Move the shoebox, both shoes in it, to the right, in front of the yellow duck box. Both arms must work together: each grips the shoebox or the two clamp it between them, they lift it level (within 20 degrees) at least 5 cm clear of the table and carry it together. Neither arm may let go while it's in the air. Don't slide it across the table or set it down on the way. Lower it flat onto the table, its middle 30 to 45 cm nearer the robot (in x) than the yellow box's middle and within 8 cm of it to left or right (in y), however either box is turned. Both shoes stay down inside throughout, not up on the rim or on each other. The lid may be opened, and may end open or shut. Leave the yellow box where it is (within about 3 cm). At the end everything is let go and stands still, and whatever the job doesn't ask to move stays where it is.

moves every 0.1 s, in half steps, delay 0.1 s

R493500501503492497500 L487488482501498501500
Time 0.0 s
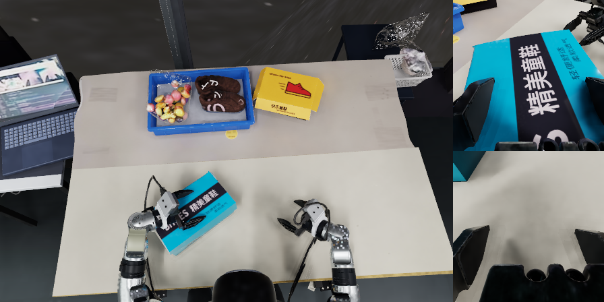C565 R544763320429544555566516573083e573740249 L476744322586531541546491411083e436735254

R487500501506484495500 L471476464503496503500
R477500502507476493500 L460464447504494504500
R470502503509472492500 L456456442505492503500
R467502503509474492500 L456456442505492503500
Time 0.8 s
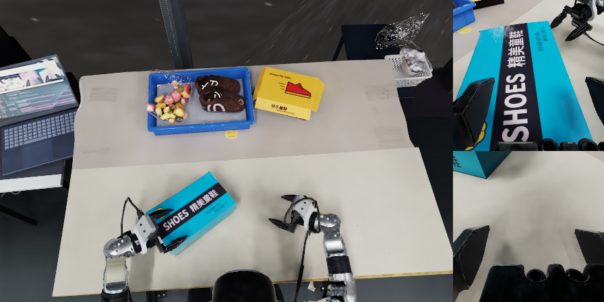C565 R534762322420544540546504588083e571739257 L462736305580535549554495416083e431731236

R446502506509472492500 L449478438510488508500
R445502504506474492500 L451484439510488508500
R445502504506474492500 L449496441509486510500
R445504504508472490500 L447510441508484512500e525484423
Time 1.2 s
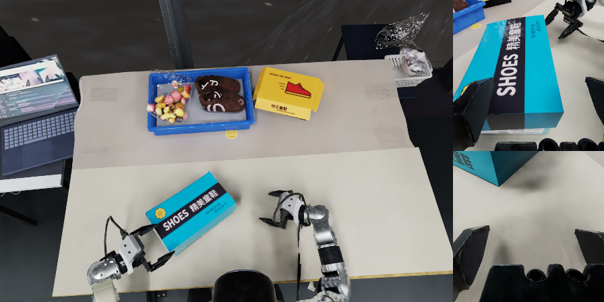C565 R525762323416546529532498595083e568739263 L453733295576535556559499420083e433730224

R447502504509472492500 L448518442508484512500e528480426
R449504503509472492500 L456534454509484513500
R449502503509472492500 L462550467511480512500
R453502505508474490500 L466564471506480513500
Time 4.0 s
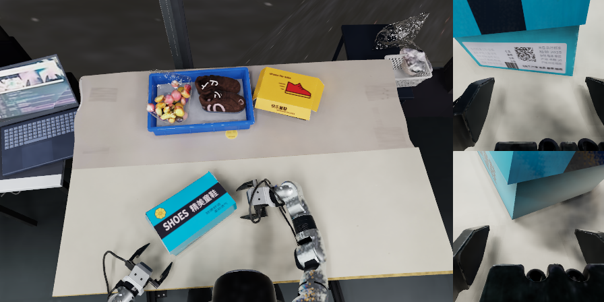C565 R505762325417556495482481597083e553730282 L444763290550538578578521441083e450739212

R496496501 L502504493
R496496501 L500502494
R496496501
R496496501
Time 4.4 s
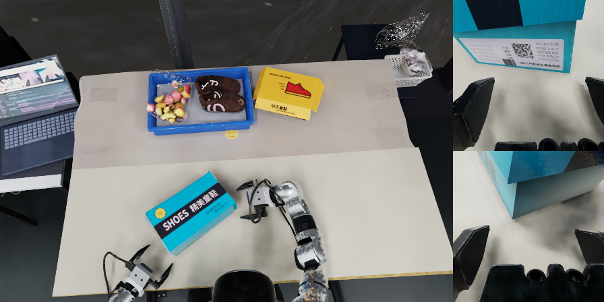C565 R505762325417556495482481597083e553731282 L444764289549538578578520441083e450739211

R496496501
R466496495 L516502521
R438498491 L530504543
R441496491 L528506540
R456498496 L524506530
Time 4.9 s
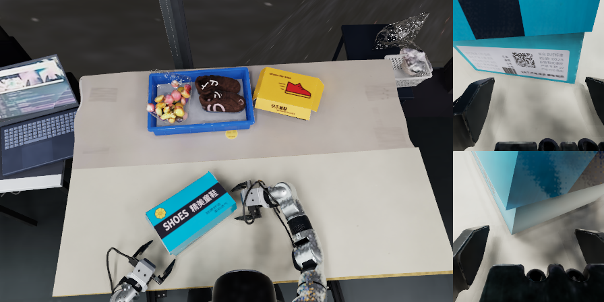C565 R500762324417556495481481596083e551731281 L446764293549538578578521441083e450740213

R466498501 L520504525
R464496492501498501485 L523496522500504500484
R464492487501494504485 L523492514503506500484
R470490484501492504491 L518490508504506499490
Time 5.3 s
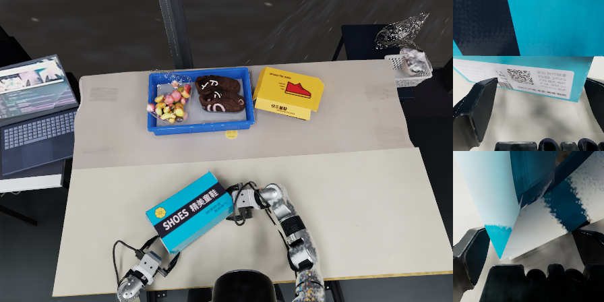C565 R494762323417556495482481597074e548732281 L449764297550538578578520441073e450741215

R468490480500488506500 L519488507506508497500
R459474475501484510500 L526472511509510498500
R449460470501480513500 L532456514513514496500
R451426469504480513500 L533426510513514496500
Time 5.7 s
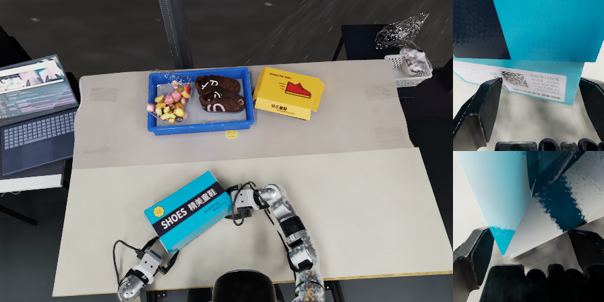C565 R493762323417556496483482597070e548732281 L449764297549539578579519442068e450741215

R455394468504478513500 L534398507514516498500
R464372465504480513500 L541380504511520498500
R474370462502480511500 L545378502509522498500
R495386459499486511500e535468509 L559394503506528497500
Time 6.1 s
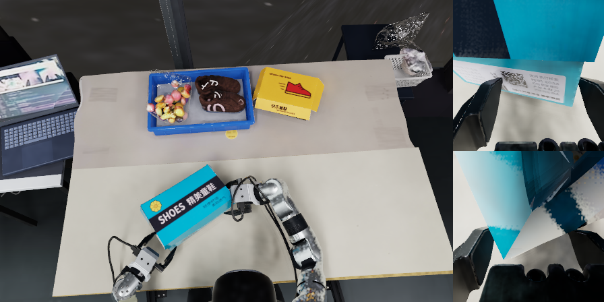C565 R494750324417556497484481597070e552730282 L449751298549538579579521442068e445738215

R514402458501492510500e547470501 L570412507506532497500
R529432458499496511500 L581442513506536497500
R532452458501500513500 L583462514506534497500
R542464460501502513500 L590478516504538496500
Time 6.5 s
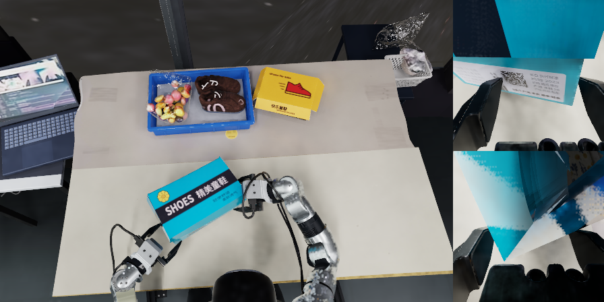C565 R503739323417556504493482598070e561726281 L456739302556537574572521434068e438735221

R544466463505502512500 L593484516503540497500
R519468467505496512500 L575488508503532497500
R520468468505496512500 L573492507502532496500
R527470470505500512500e536494468 L580492511503536495500e484492554
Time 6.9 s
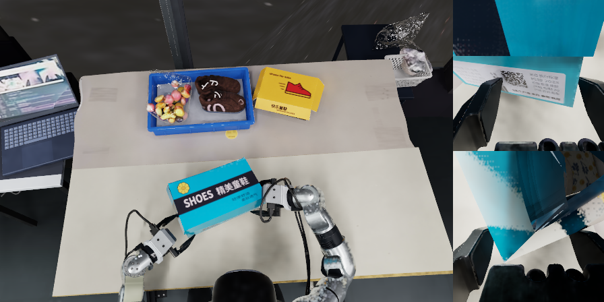C565 R515739322419557514504482598070e569727275 L466738306564537567564522426068e435735229

R524470470505498512500e534492469 L577490508503534495500e484490554
R523470471505498512500 L580490509503534495500
R530470473506502513500 L586488512503536495500
R524470473506498513500 L580488509503536495500
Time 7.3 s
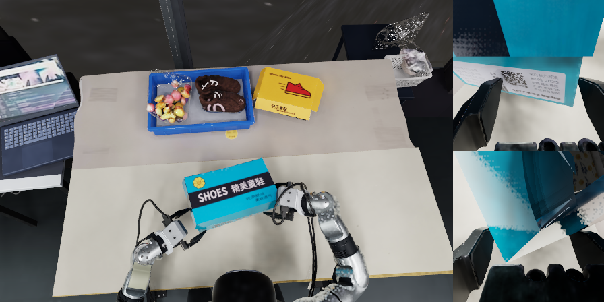C565 R527739320422557524517483597070e576725267 L476738311573537558554521419068e433734238

R525470474508500512500 L582490507503536495500
R534468478508502512500 L590488510503538495500
R524468479509498510500 L583486506503536495500
R522468480509500510500 L585486504503536495500
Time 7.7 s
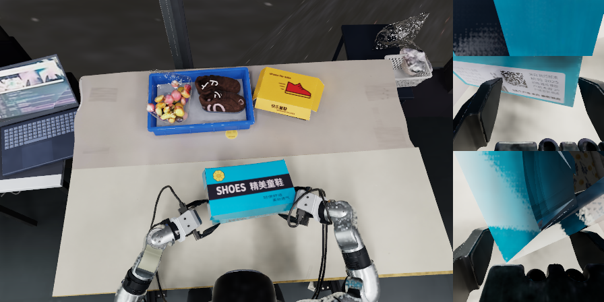C565 R539739319425557534530483594070e581725260 L487738316579537548544521412068e434734250

R529470479509502510500 L590486505503540495500
R521468481511498509500 L585484502505538493500
R521466484514498509500 L585484502505538493500
R528468486514502509500 L593482502505540493500
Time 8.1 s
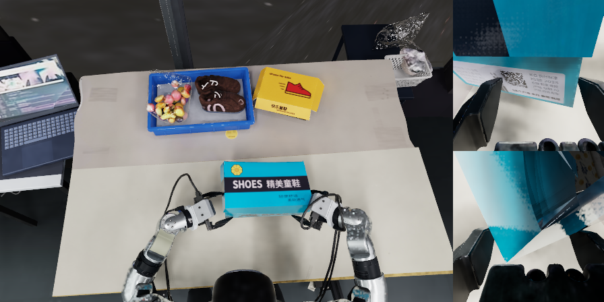C565 R549739318430557543541483590070e583724253 L497739321584537539533520408068e439734261

R518468484511498509500 L585480496505536493500
R516470488512498508495 L585484496506538492500
R520474490511500506495 L592486495507540493500
R529496490511502506495 L603500498506544492500
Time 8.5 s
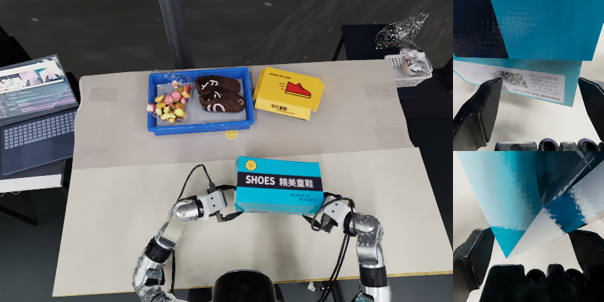C565 R558739317435556551551483585070e584724249 L507740326588537530524519405068e445734269

R523510493511502506506 L602514497509542492500
R503504495511494506500 L579506486509534492500
R489518497512490505500 L566516481509530492500
R482534500514488506500 L559526476510528491500
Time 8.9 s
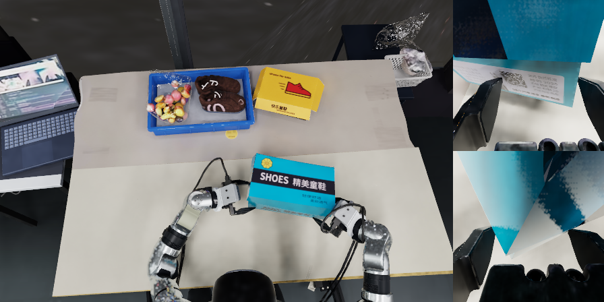C565 R566744316440556557559483579070e584726245 L516746330590537521515519403069e453734275

R479530497511488506500 L558514475509526489500
R473530500511484503500 L552514472510524491500
R469534501511484503500 L551518473510524491500
R473546500508486503500 L545530475509522492500
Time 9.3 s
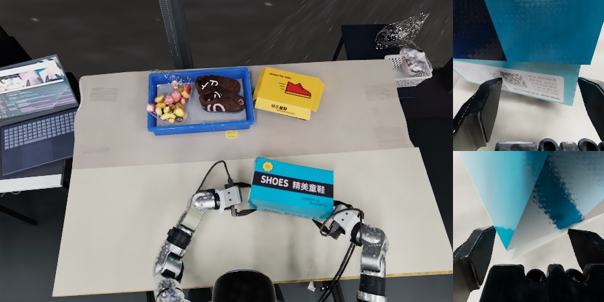C565 R567753316440554559560482578070e582730244 L518756331590538520513518403069e456736274

R476544500507488502500 L539528478510520493500
R476520500507486502500 L538506477510520493500
R486510499506490500500 L526496484507514496500
R493502495503494497500 L515496489504510502500
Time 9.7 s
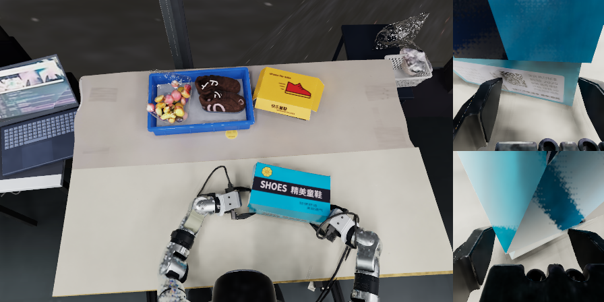C565 R567761316440555559560482578070e579734245 L518764331591537519512520403068e459738274

R499504496501496499500 L507500493503508503500
R502504496500498497500 L502504496501506504500
R506504497 L497506500501504504500
R506506497500500497500 L498500504
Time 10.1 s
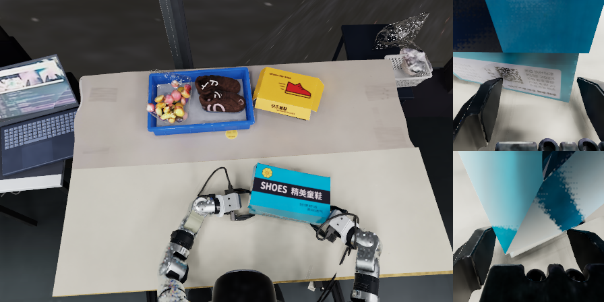C565 R567762316440555558559481579068e579734244 L518766329591539517510519402068e459738274

R510504493499502499516 L497494505504502502515
R513500488499502499517 L493488504504500502515
R518496487499502499511 L490484504504502502509
R518490487 L487480504
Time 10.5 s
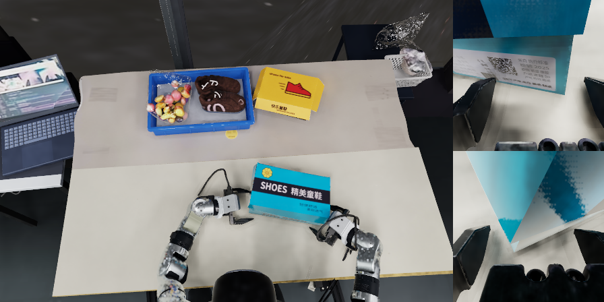C565 R568764314441556557558481579082e579734244 L516767328590540516510518402081e459739273

R516490491 L491478505
R510492493 L497478508
R509494498 L502482509
R509496498 L502484509
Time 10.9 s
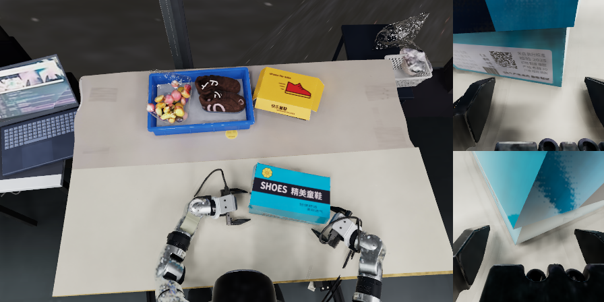C565 R569763313440556557558481579083e580733243 L514767328590540516509518402082e457738273

R507496499 L502484509
R507496499 L502484509
R507496499 L502484509
R507496499 L502484509
R507496499 L504486507
R507496499 L503490506
R506498497 L503494503
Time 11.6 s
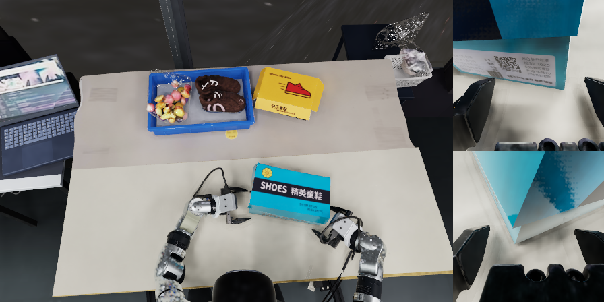C565 R570763313441556558558481579083e580733243 L514766329590540516509520402082e457738273

L501494501
L501496501
L501496501
hold
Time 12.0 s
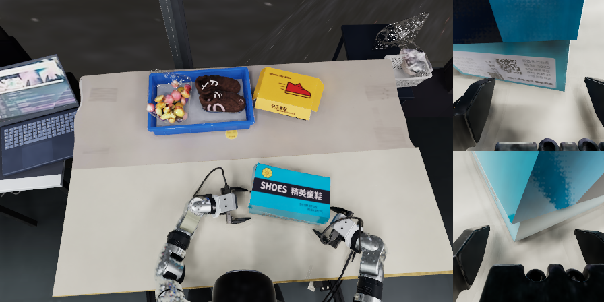C565 R570762313441556558559481579083e580733242 L515765329590540516509520402082e457738273

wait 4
R506496486 L486494496
R514492474 L471492489
R516484458 L460486474
R512480457 L463484468
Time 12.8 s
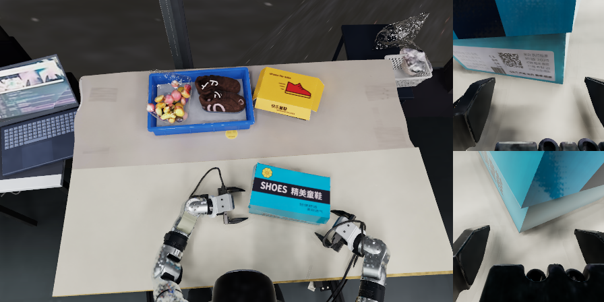C565 R572762309441557557559482579083e580732240 L511764328590540517509520403082e454738272

R506480459 L468480470
R503482479 L483484481
R502484485 L485488484
R502488482 L485492484
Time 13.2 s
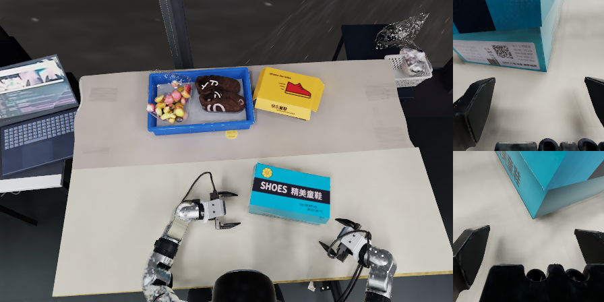C565 R573760303441557558559481579083e581731233 L506762324590540516509521403082e448738267

R504492478 L481494482
R502492482 L487494485
R501492486 L488494487
R501494486 L486494488
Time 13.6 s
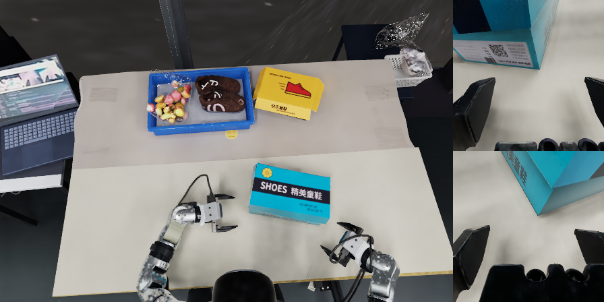C565 R574758300441557558558481579083e581729230 L504761321590539516509521403082e446738265

R501494483 L485496486
R502496485 L486496488
R500498492 L492498491
L496498496
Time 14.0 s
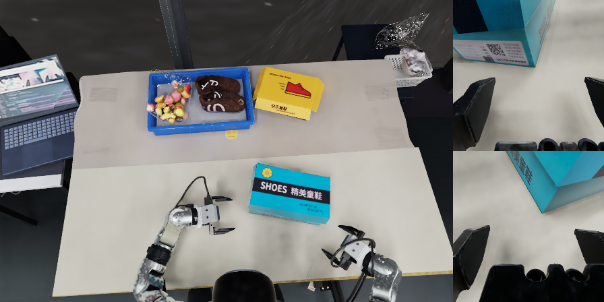C565 R574757297441557558558480579083e581729228 L502760319590539516508521403082e444738263

hold
L496504498
L496504498
L496504498
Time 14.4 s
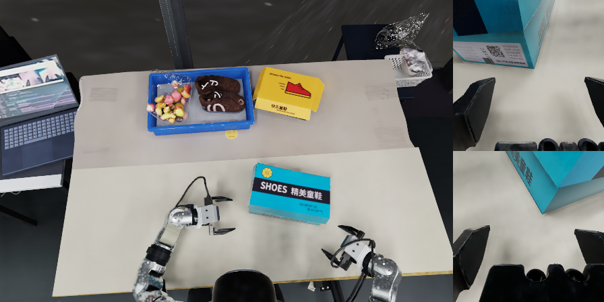C565 R574757297441556558558480579083e581729228 L502759319591539516508521403082e444738263

L496504498
L496504498
L496504498
L497502500
hold
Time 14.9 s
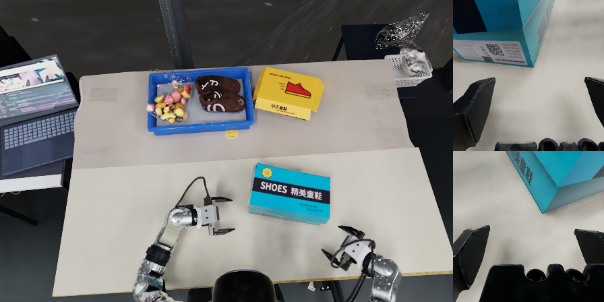C565 R574757297441556558559480579083e581729228 L502760319591539516509520402082e444738263

hold
hold
hold
hold
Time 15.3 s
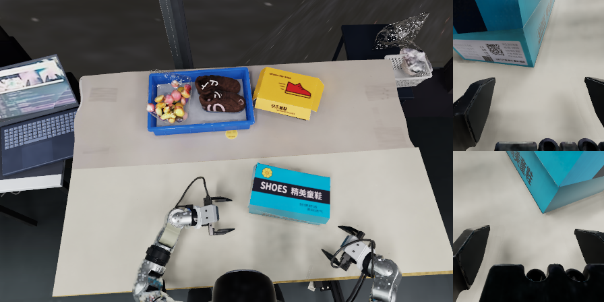C565 R574757297441556558559481579083e581729228 L502760319591539516509520402082e444738263

hold
hold
hold
hold
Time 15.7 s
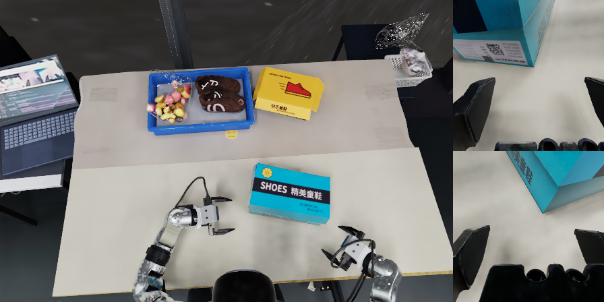C565 R574757297441556558559481579083e581729228 L502760319591539516509520402082e444738263

hold
hold
hold
hold
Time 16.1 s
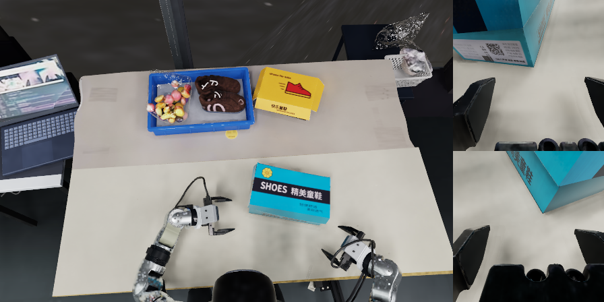C565 R574757297441556558559481579083e581729228 L501760319590539516509520402082e444738263

done
